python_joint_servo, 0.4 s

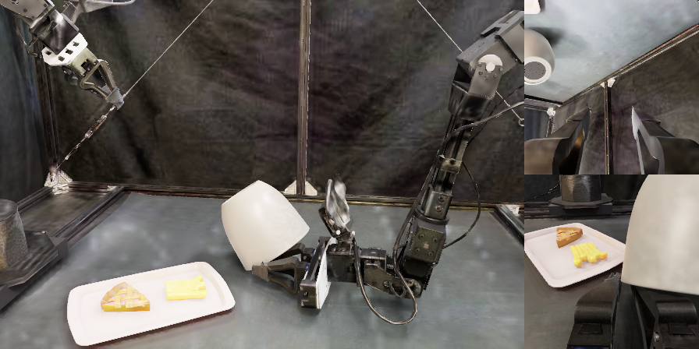R joints -4 43 37 5 -78 -2, 58 43 35, 17 98 -6, 99 -17 1, 5. L joints 34 -55 45 10 58 -13, 156 306 272, 48 -48 -73, 73 68 3, 39. Camera -573 -47 392, 94 13 -31, 14 -99 0
right.servo_j([-0.071, 0.751, 0.653, 0.095, -1.355, -0.032])
right.gripper.move(0.005)
left.servo_j([0.600, -0.955, 0.778, 0.179, 1.008, -0.220])
left.gripper.move(0.039)

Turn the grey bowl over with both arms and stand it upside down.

right.servo_j([-0.074, 0.754, 0.664, 0.103, -1.346, -0.012])
right.gripper.move(0.000)
left.servo_j([0.681, -0.982, 0.806, 0.124, 0.964, -0.185])
left.gripper.move(0.040)
